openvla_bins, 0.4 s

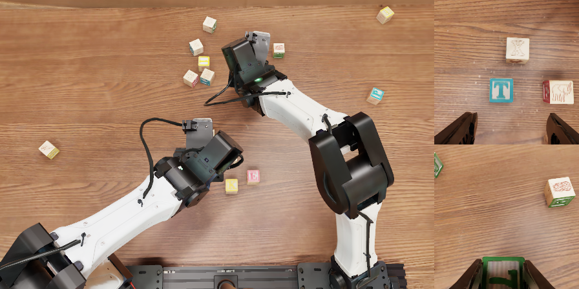R 83 -197 925, 8 -43 90, 99 15 -2, 29. L -33 25 825, 3 -23 97, 100 -3 -3, 48. Camera 895, 1 -33 -94

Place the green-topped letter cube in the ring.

132 154 116 131 111 70 49 129 83 140 128 127 129 146
